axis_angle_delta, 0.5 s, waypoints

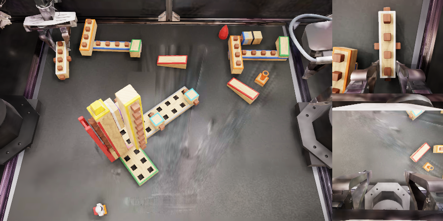R -3 -275 285, -1 29 -96, 100 2 0, 53. L 286 351 26, -27 -4 -96, -16 99 0, 31. Camera -254 2 729, 41 0 -91, 1 -100 0

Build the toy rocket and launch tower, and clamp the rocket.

right position: 11.3 6.7 -3.5; rotation: -0.86 -0.51 -0.10 13.6; gripper: 5.3
left position: 0.5 -8.1 10.6; rotation: -0.48 -0.14 -0.87 30.5; gripper: 0.0
